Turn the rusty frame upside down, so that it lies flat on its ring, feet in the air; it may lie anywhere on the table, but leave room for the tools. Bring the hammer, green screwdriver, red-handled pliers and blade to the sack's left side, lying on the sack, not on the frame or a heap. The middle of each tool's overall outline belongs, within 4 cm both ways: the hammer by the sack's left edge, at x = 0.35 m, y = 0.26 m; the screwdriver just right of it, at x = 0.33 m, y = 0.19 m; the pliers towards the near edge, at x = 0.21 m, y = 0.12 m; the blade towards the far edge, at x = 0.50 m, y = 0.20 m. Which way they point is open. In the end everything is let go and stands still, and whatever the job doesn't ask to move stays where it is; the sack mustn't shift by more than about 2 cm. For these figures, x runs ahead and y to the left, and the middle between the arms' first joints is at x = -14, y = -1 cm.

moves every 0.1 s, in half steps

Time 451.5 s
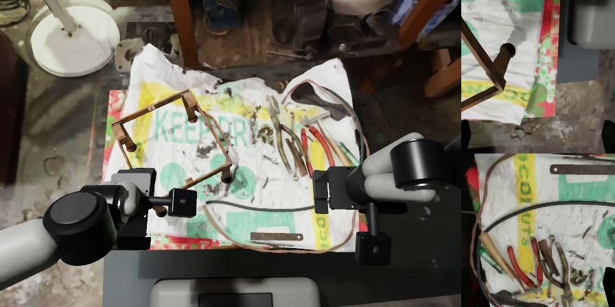C568 R549644282501600502400501501089e609579223 L458656279501600499500499400089e403570227

L521510519502490494488
L542518540503478490487
L548522539503478488492
L554526533501480488489
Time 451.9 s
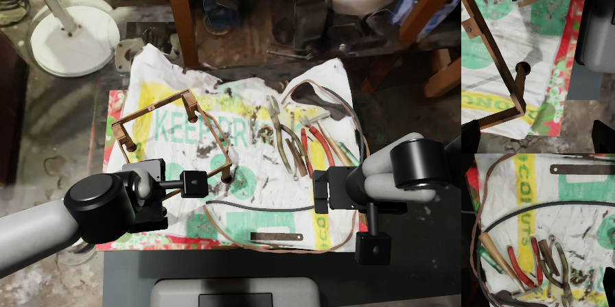C568 R549644282501600502400501501089e609579223 L465659286507600502513501401073e404577233

L552526539501476488489e524558545
L548524537501478488494e526550539
L550522537503480488489
L548522541503478488488
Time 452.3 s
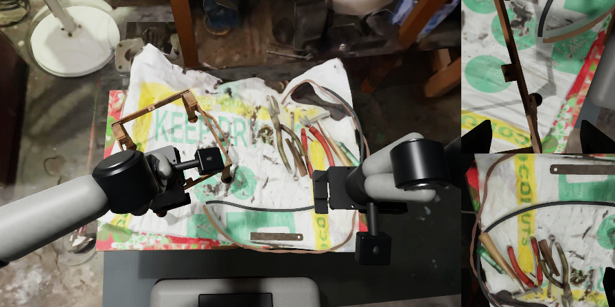C568 R549644282501600502400501501089e609579223 L474662295514599507529502404055e409588240

L548526533501480488493
L531518512500488492500
L525514511500490494489
L521510517500488496489e519522515
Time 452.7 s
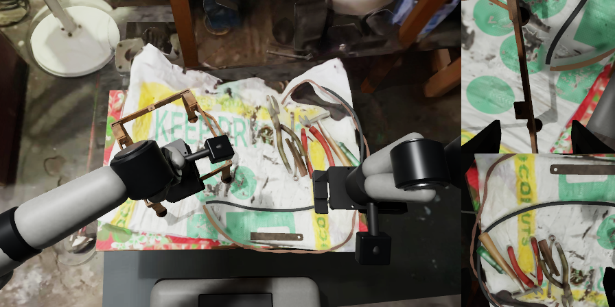C568 R549644282501600502400501501089e609579223 L480665300519598509538501408043e413598243

L525512519502488494493e521520515
L521508515502492496500
L515504515502494498500
L513506509500494498500
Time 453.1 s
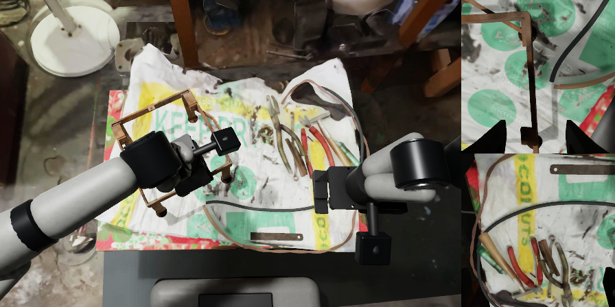C568 R549644282501600502400501501089e609579223 L483667303521597511543501410040e416601245

L510506505
L508506504500496498500
L508506506500496498500
L506506506500494498500e506498508
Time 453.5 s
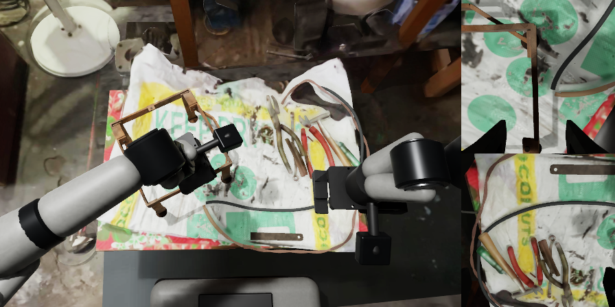C568 R549644282501600502400501501089e609579223 L485668304523597512546500411040e417603246

L508506504e506494508
L502498508
L504498504
hold
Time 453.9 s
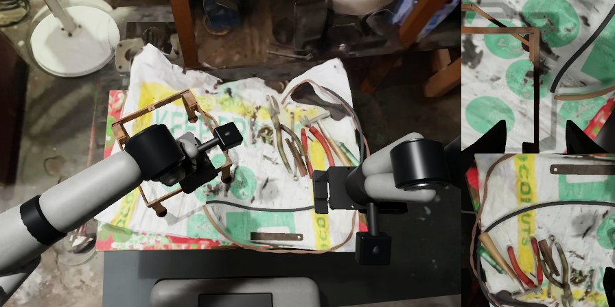C568 R549644282501600502400501501089e609579223 L485668305523597512548500412040e418603246

hold
L504518504
L508534504
L508538504
L506524500
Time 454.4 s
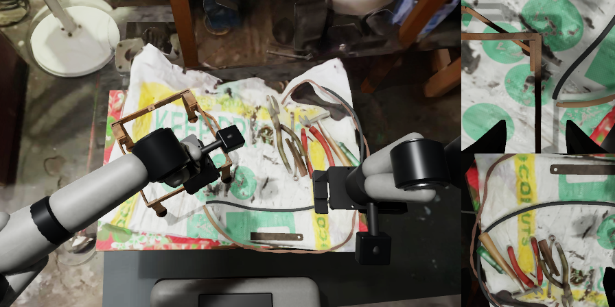C568 R549644282501600502400501501089e609579223 L486673306523597512547500412040e419604247

L504520500
L504520502e504494506
L504524500e506494506
L502514500
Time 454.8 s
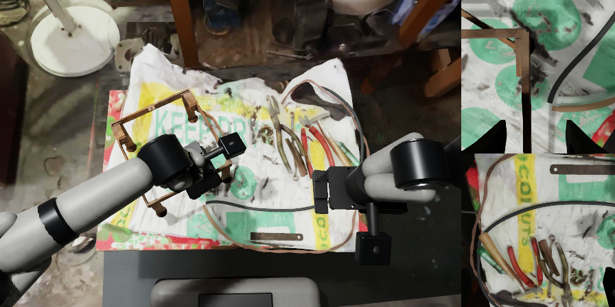C568 R549644282501600502400501501089e609579223 L487678304523597511547499412040e420605247

L504504508
L504506506
L502510506
L502510506
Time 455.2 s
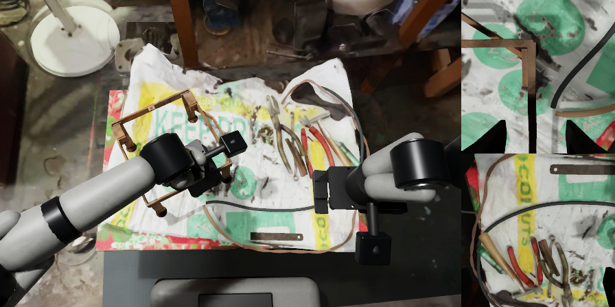C568 R549644282501600502400501501089e609579223 L488678306523597512547500412040e421605248

L500510504
L500506502500502500461
L500506498500502500461
L500504498500500500475
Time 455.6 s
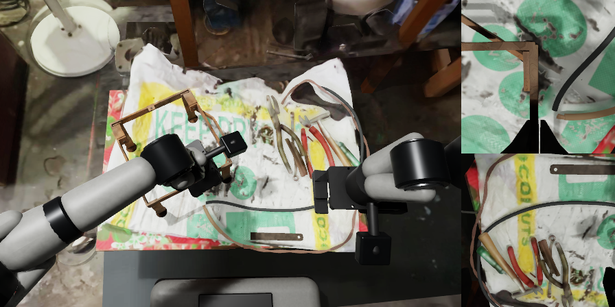C568 R549644282501600502400501501089e609579223 L488680306523597512547500412004e421605248

L500500500500500500495
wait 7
L500490500
L500478500
L502470500
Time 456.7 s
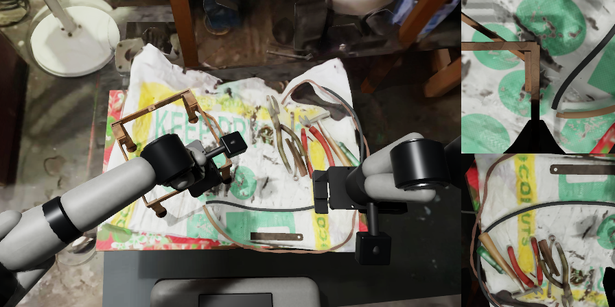C568 R549644282501600502400501501089e609579223 L488679305523597511547499412003e421605248

L502464500
Re496480502 L500458508
Re496476502 L501464512
R496496508502506504500 L501462512512504495498
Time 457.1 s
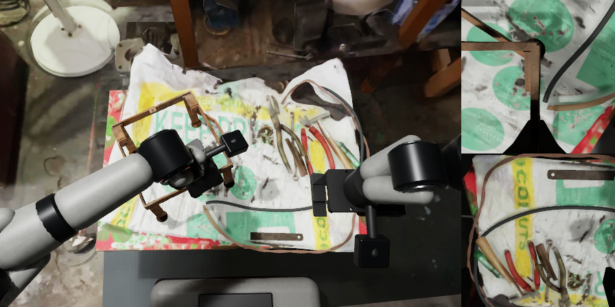C568 R548644282500600501400500501089e608577224 L488674304524597509546497411003e419603247

R491498513501514510500 L502460506513508489497e471464488
R486508501495516514500 L500456504515510485497e465460480
R486512499495516514500 L496456506517510487497
R492508498496510508500 L497468510514506493497
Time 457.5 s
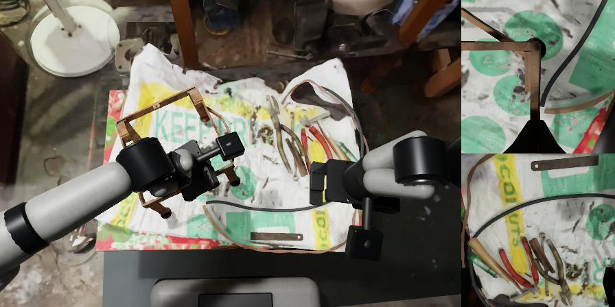C568 R546645284492600501401492511089e608577223 L489669302533593513540499409003e413597244

R490508499497510510493e498480498 L497470510514506491497
R484508501497514516493e498478496 L498464506515510487497
R486506505497518516500 L500456504519514483497
R492502506499514510500 L496466506515510489497
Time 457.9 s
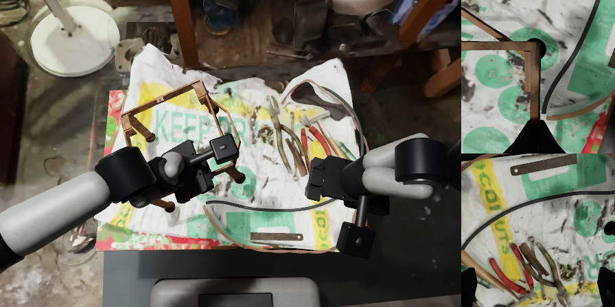C568 R543645285483599501403483520082e608575223 L489664301543589517534502406003e409593239

R488508503497516512500 L496468504515510487497
R480510501495520518500 L498464502519514481497
R482512499495520518500 L500462502519514481497
R480512499495522520493 L494464502519514481497
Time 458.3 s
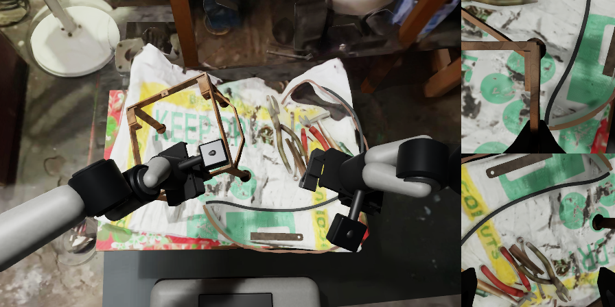C568 R539646287472596503410472533080e609575222 L488660300555581520526506404003e404589233

R474514499493526524493 L496464500523516477497
R480512495493518518500 L500470502517512483497
R480512495495516518500e496486498 L498476502517512483497
R476512501495524522500e494486498 L500472502521518477497e491480480
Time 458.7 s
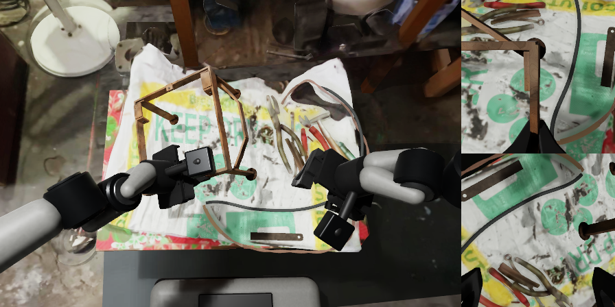C568 R534648287458591504420462547074e608574221 L489655298568570522517513402004e400586227

R486506509499518514500 L498478504517512483497e493482488
R485500513499518516494 L490486507517512485497
R474506505495524524494 L495480510523516477497
R482512501495518516500 L500482508517512481497
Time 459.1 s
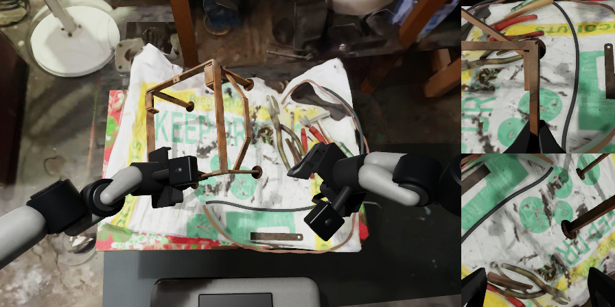C568 R531648290448585510433452557068e608574221 L487654298579558521510522403004e399586224

R482516495495518516500 L500492504515512483497
R474510503495524522500 L502490506521518477497
R480512495495518518500 L504486508517512481497
R480512495495516518493e494496502 L506494508515512481497
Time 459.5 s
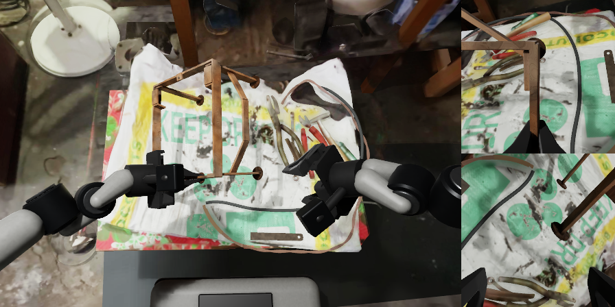C568 R528650291440579515447447566067e608576221 L486655297586547518504529404004e400591224

R474508499495520520493e494498504 L510490507519516475497
R480504507497518516500 L509490512517512477497
R481498513501518516500 L508496508515512481497
R480506503499518516500 L515492509517514479497
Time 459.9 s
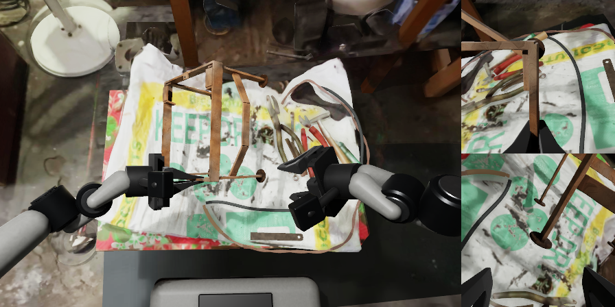C568 R524650294434571523463442573061e608577221 L486657298593535513499537407004e402599225

R480510497497518516500 L515490513517512477497
R479508491495512514500 L513488509511508483497
R482506495497510512493 L513490509511508485497
R484508497497510512493 L511488513513510483497
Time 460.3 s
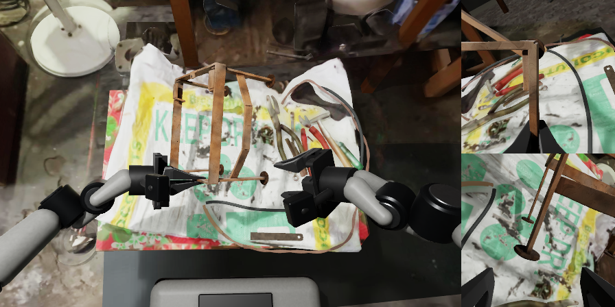C568 R521650295430565528475441577056e608579221 L487659298596526508496543410004e405608227

R484510495497512512500e492498508 L509488516513508481497
R486510493497512510500e492496508 L513488511511508483497
R490502503500510508500 L513486511511506483497
R492494508502508506500 L511480513511504485497
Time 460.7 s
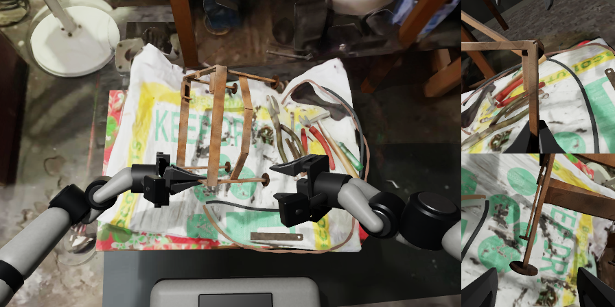C568 R519652294427561532485441579053e607580222 L487662298598519504494547412004e410615228

R492504498500506506500 L509480514509502487497
R492506496498506506500 L509482514509502487497
R490506495498506506500 L507484516509502485497
R492508496498508506500 L509484514509504485497
